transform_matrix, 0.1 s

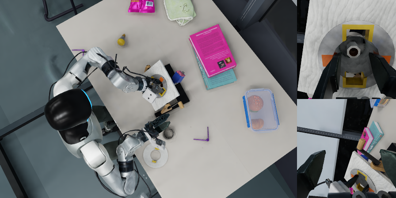R 307 -165 216, 100 3 2, 2 -17 -99, 83. L 363 -7 140, 70 -27 -67, -72 -25 -65, 42. Camera 157 -260 1229, 12 20 -97, 85 -53 0
right matrix: 0.029 0.022 0.999 0.307 -0.985 -0.171 0.032 -0.165 0.172 -0.985 0.017 0.216; gripper: 0.083
left matrix: -0.011 -0.719 0.695 0.363 -0.931 -0.246 -0.269 -0.007 0.364 -0.651 -0.666 0.140; gripper: 0.042

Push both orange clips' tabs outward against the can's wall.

left matrix: -0.009 -0.719 0.695 0.363 -0.931 -0.247 -0.268 -0.007 0.364 -0.649 -0.668 0.140; gripper: 0.006
